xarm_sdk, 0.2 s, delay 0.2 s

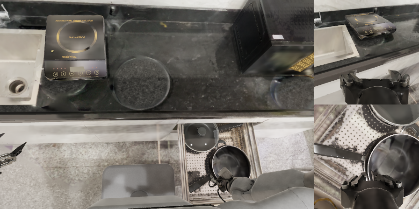R 105 -429 -238, 8 -10 -99, 63 -77 13, 17. L 290 443 92, 73 -32 -61, -38 -93 3, 88. Camera 152 2 846, 33 -10 -94, -4 -100 9
right.set_servo_cartesian([105.0, -429.2, -238.4, 172.3, 0.1, 39.3])
right.set_gripper_position(161)
left.set_servo_cartesian([289.7, 442.7, 92.4, 177.0, -52.6, -19.8])
left.set_gripper_position(850)

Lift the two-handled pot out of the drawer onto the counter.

right.set_servo_cartesian([105.8, -430.2, -247.4, 172.3, 0.1, 39.2])
right.set_gripper_position(124)
